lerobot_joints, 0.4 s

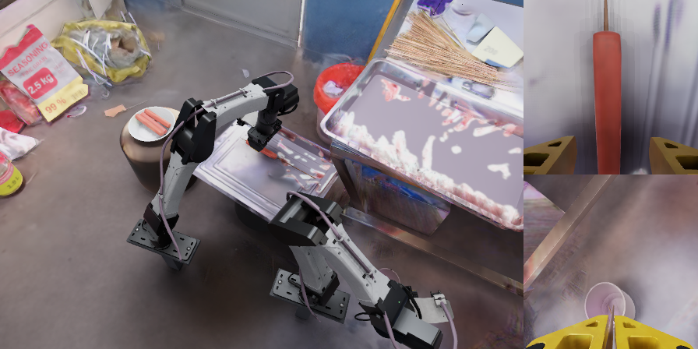R joints -108 66 31 -33 -46 -32, 49 -475 308, 61 -47 -64, -78 -51 -37, 2. L joints -28 126 113 -78 -10 -104, 390 57 311, 7 16 -98, 97 -24 3, 39. Camera -292 -201 1208, 52 20 -83, 35 -94 0
{"right_j1.pos": -107.5, "right_j2.pos": 65.6, "right_j3.pos": 30.9, "right_j4.pos": -33.1, "right_j5.pos": -46.4, "right_j6.pos": -31.9, "right_grip.pos": 2, "left_j1.pos": -27.6, "left_j2.pos": 126.1, "left_j3.pos": 113.4, "left_j4.pos": -78.0, "left_j5.pos": -9.7, "left_j6.pos": -104.0, "left_grip.pos": 41}

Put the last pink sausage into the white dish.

{"right_j1.pos": -102.5, "right_j2.pos": 69.8, "right_j3.pos": 22.2, "right_j4.pos": -17.7, "right_j5.pos": -43.4, "right_j6.pos": -25.1, "right_grip.pos": 0, "left_j1.pos": -27.5, "left_j2.pos": 128.2, "left_j3.pos": 107.9, "left_j4.pos": -73.0, "left_j5.pos": -9.2, "left_j6.pos": -103.8, "left_grip.pos": 41}
